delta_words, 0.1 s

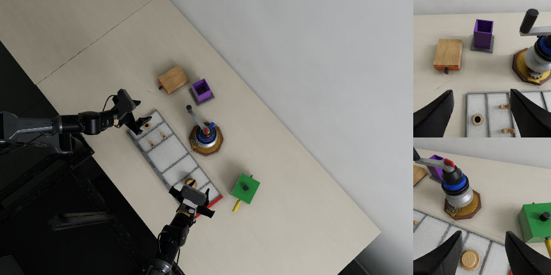R -20 1174 61, 36 64 68, 86 6 -51, 49. L -230 1181 338, 62 69 38, 58 -6 -82, 67. Camera 1387, 0 98 20, 100 0 0

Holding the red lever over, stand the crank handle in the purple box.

R right 2 up 1 away 41 tipnear 5 tipleft 1 close 12 L right 43 up 7 near 3 ccw 3 tipleft 3 close 6
